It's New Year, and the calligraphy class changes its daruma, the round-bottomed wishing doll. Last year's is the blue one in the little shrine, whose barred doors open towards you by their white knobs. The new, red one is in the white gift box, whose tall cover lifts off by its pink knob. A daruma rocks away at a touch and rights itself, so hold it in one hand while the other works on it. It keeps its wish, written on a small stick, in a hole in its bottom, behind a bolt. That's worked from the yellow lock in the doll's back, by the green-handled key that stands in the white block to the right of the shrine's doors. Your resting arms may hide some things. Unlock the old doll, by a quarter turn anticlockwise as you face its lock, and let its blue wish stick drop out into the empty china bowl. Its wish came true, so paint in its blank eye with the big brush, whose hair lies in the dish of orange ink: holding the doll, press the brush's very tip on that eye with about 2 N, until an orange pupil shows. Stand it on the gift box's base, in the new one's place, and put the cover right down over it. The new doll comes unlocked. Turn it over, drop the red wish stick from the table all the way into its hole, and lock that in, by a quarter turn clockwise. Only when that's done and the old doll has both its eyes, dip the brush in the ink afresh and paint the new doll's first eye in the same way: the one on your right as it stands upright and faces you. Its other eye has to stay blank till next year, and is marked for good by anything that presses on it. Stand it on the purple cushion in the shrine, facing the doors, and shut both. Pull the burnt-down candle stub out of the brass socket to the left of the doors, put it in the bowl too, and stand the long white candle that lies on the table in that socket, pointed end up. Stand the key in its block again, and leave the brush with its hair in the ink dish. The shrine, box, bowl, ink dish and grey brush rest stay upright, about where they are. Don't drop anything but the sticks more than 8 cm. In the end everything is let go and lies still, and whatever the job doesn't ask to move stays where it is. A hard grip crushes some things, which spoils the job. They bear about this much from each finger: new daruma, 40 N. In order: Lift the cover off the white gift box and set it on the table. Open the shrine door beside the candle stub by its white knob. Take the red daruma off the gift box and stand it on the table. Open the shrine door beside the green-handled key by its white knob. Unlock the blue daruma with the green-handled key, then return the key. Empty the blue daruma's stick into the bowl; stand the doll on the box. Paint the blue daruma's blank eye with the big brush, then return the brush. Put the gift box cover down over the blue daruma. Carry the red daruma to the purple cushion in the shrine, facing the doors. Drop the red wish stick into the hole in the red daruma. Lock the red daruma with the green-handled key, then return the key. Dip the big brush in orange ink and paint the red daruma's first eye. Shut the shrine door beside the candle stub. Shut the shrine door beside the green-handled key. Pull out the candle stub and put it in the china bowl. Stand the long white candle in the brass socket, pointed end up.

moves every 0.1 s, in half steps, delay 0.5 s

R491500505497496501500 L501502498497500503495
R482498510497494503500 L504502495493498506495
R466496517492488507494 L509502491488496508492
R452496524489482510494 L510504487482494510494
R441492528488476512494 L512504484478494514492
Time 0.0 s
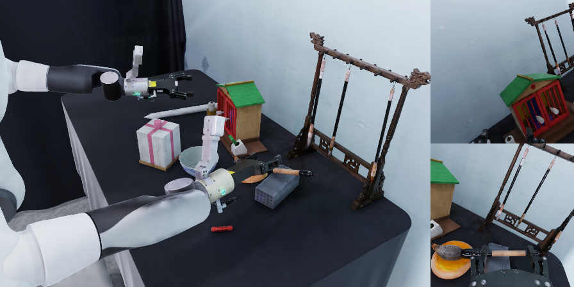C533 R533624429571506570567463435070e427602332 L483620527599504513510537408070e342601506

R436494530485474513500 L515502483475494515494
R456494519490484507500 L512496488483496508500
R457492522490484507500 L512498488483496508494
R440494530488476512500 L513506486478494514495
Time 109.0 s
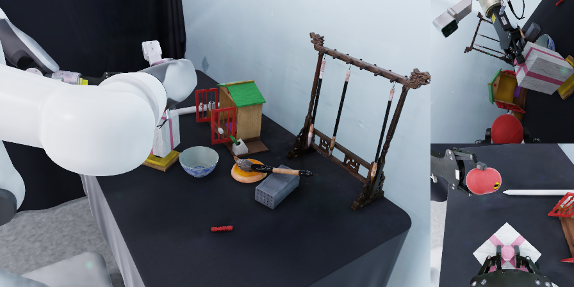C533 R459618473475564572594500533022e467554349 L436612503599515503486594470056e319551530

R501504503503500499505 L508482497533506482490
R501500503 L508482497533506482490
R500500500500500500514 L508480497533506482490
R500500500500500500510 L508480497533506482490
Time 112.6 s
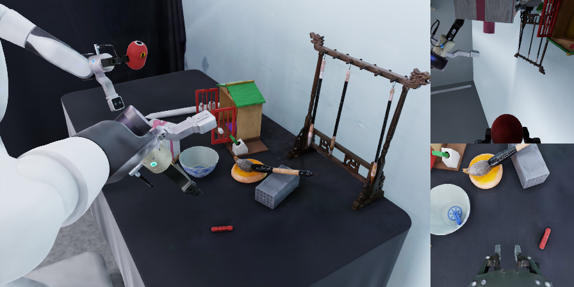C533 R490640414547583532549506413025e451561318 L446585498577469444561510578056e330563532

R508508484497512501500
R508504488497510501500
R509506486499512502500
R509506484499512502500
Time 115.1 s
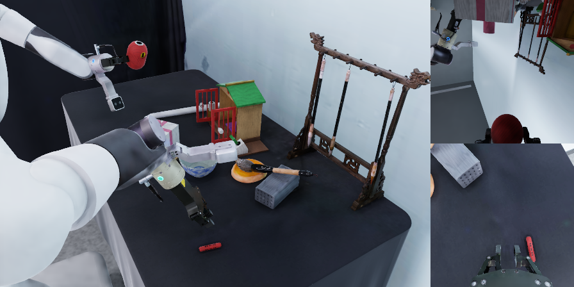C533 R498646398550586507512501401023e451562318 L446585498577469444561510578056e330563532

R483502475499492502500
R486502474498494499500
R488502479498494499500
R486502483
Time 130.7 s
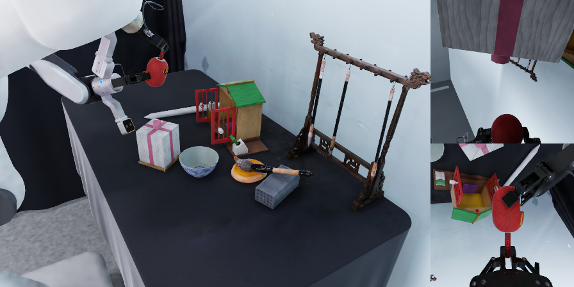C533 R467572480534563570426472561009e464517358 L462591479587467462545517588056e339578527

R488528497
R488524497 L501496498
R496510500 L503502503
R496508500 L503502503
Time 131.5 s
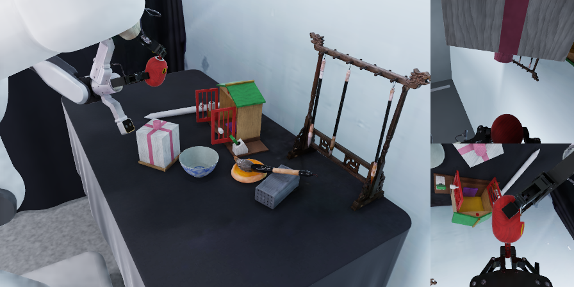C533 R465576480534563570426472561009e464519358 L462590479586466462545517588056e339578527

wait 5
R500500500500500500520
R500500500500500500520
R500500500500500500516
hold
hold
hold
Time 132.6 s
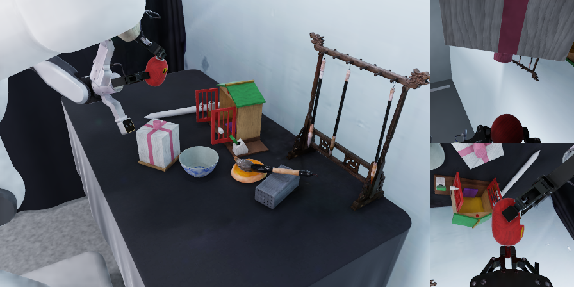C533 R465577480533563570426472561010e464519359 L462590479586466462545517588056e339578527

hold
R497494492
R495488482
R506486472500508504500
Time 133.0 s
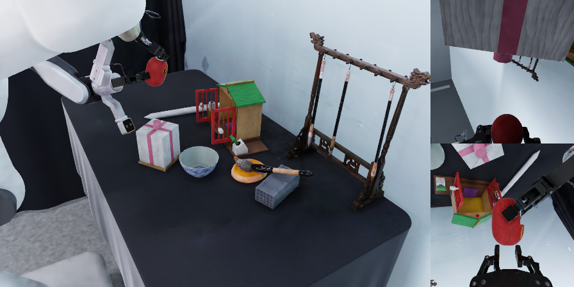C533 R465577480533563570426472561027e464519358 L462590479586467462545517588056e339578527

R516488465500514509500
R531498461502520514500
R543508458503526517500
R554520459500530520500
R557528462499530522500
R540518479500520513500
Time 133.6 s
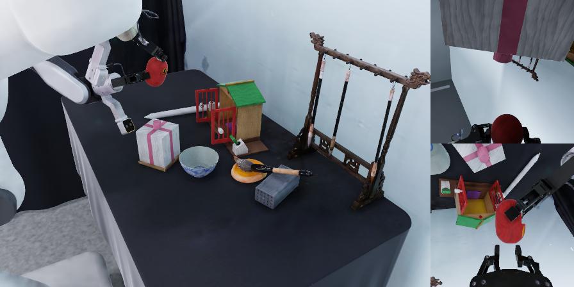C533 R465576475534565568429470564027e464519355 L462590479586467462545517588056e339578527

R540520476500520513500
R550526468501526518500
R542520475500520513500
R540520476500520513500e503524488
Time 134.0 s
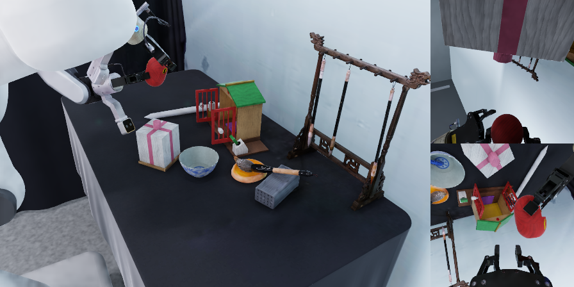C533 R473579468537569562445462575027e464521350 L462590479586467462545517588056e339578527

R552526469500528520500e503528488
R540520476500520513500
R537520482501520512500
R545530479502528519500
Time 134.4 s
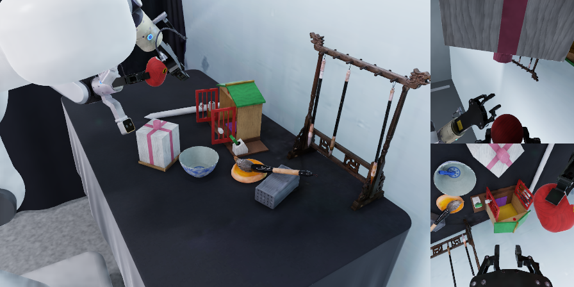C533 R482584462539573556463457582027e465525347 L462590479586467462545517588056e339578527

R549540485505534518500 L497496505496500500490
R542544495506536516500 L496492509493502501490
R525550512507534514500 L490486517487506505490
R520550524508534510500 L486480525479510508490
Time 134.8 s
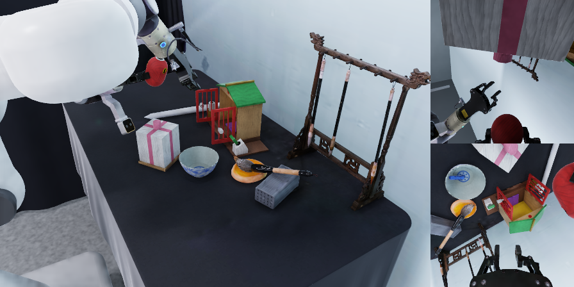C533 R490589458539578550481454587027e465529346 L462590479586467462545517588056e339578527

R514554531509534509500 L482472534474512508490
R514554531511536509500 L481466537470512508490
R514556531510534511500 L482466538469514510490
R515556529508534510500 L481472536470516513490
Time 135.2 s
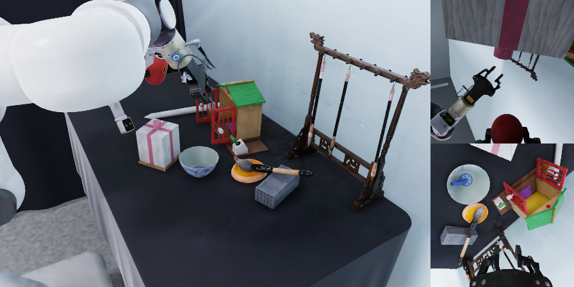C533 R499597456542580543510449586028e467533350 L461589481586466463546524585056e338576527

R515556529509536509500 L483478527474518512490
R514556531509534509500 L485486517476520513490
R513556530510534511500 L490494507480524515490
R514556531510536511500 L494500499483528514490
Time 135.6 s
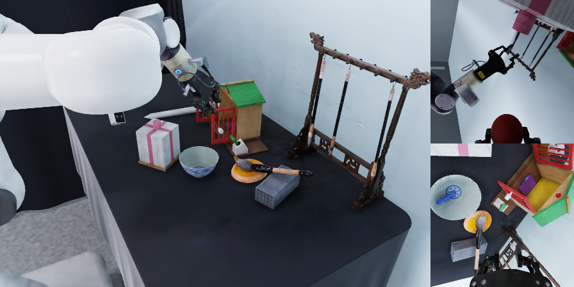C533 R502606461546580538532445577028e468539358 L458584488585464463551542575056e335572529

R513552528509532509500 L497502497485526513490
R509546524507528508500 L500502496489522510490
R507536519506524507500 L499500493490518507490
R506528516505518504500 L500502496490516507490
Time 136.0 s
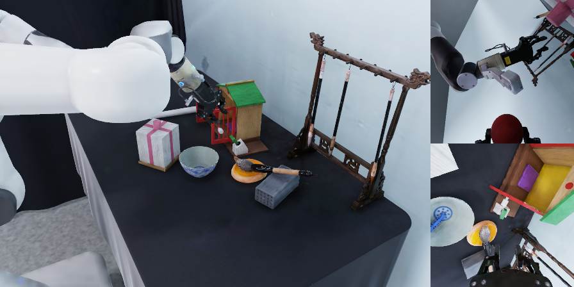C533 R506617467550581531554443562028e468548369 L455580492583465457555562556056e332567530

R508522512505514504500 L499504493491516509490
R507520510505512504500 L500502496492514507490
R506514507503510503500 L500500496493512506490
R504512506501508503500 L499500497494510504490
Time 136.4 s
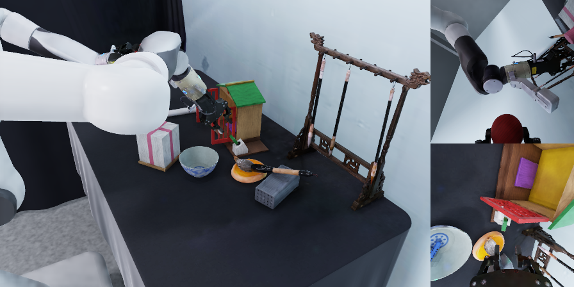C533 R509628472551582524571444543028e465558379 L454581491577467445558572538056e334567531

R506510507502508501500 L498500495493512506490
R506512507504508502500 L499504493492516507490
R503510503502508501500 L498502495493514506490
R502504501 L500502496494510504490
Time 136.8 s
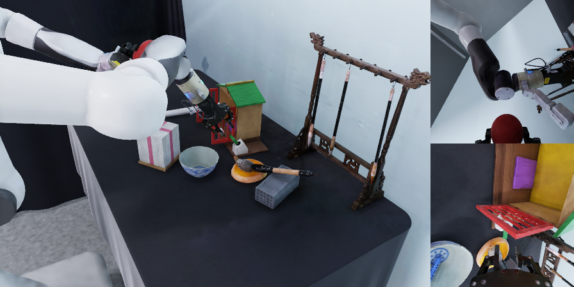C533 R510631474551583522575444536028e463562383 L454582490573468440557577529056e335567531

L500500496494510504490
R504500500 L499500497497506503490
R504500500
hold
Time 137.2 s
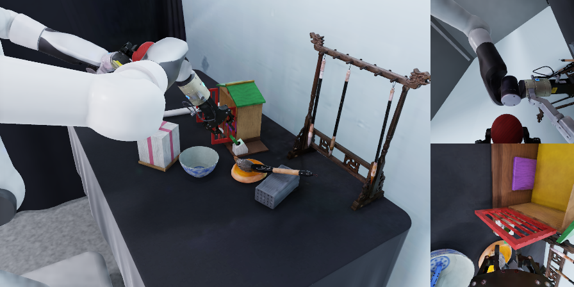C533 R510634475552583520578445531028e462564386 L454582489568469434555581518056e338568531

hold
hold
hold
R504504502
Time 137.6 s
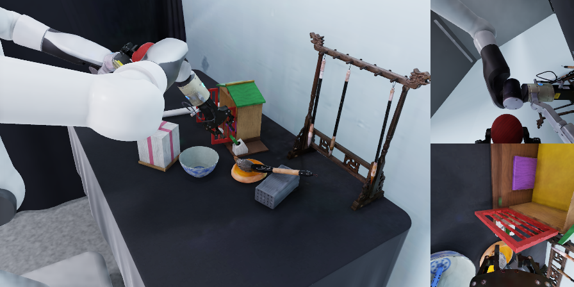C533 R510634475552583519578445530028e461564387 L454582489566468432554583514056e339569531

R505508503
R508516506
R510522507
R512524508
R510522507
R508518506
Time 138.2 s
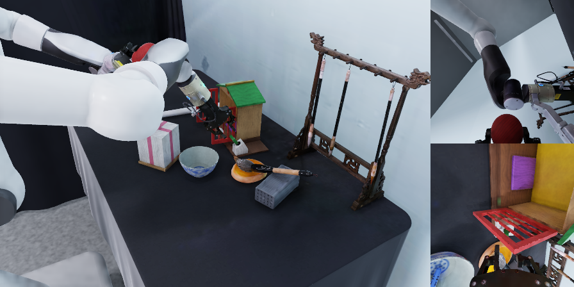C533 R511635476552583519578445530028e461565388 L454583489566468432554583514056e339569531

R507512503
R505510503
R507510503
R507512503
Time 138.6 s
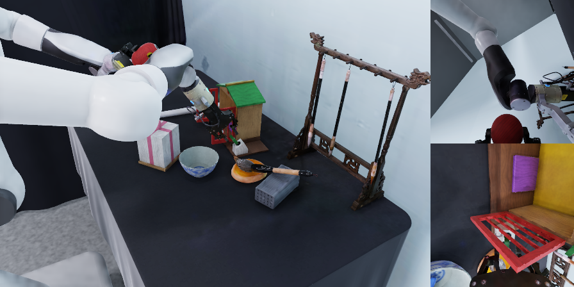C533 R513639477552583519578445530028e459566390 L454582489566468432554583514056e339569531

R506508501
R504506502
R504506502
R502504501500500500472
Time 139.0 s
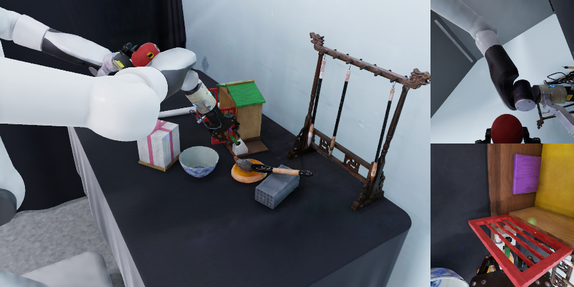C533 R515642478552583519578445530028e458567392 L454582489566468432554583514056e339569531

R500502500500500500472
R500500500500500500484
R500500500500498500493
R500500500500498500493
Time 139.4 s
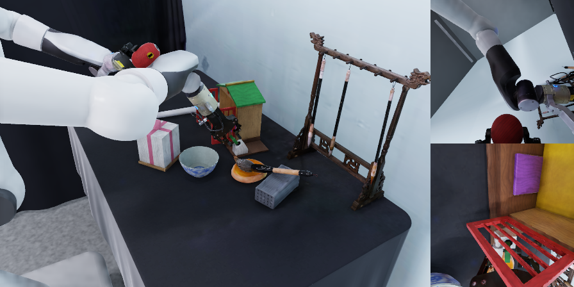C533 R516643478552583519578445530028e457568393 L454582489566468432554583514056e339569531

R501500498500500500493
hold
hold
hold
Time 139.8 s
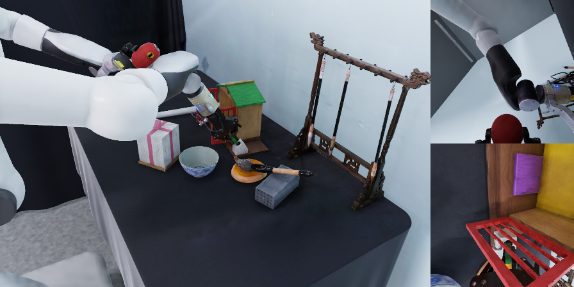C533 R516643479552583519578445530009e457568393 L454582489566468432554583514056e339569531

hold
R498498499
R498494499
R495484497
R488476497
R483464494
R477456492
R475450488502496496493
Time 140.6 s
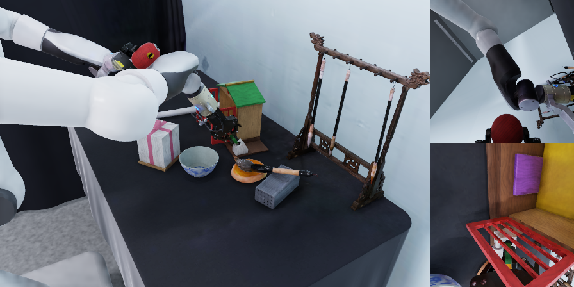C533 R516643478552583520578445530009e457568393 L454582489566468432554583514056e339569531

R474450486505492494493
R481456480508488488493
R484462477510484483493
R486472474512478479493
